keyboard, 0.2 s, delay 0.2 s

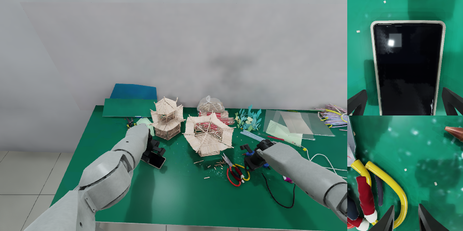R 416 901 444, -11 99 1, 92 9 39, 30. L -134 900 523, 13 99 -7, -47 0 -88, 89. Base. Camera 929, 0 73 69, 100 0 0

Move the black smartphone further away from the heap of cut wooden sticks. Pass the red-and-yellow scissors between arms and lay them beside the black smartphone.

R> d2 r2 w4 l1 x30 L> d5 f1 w1 x41
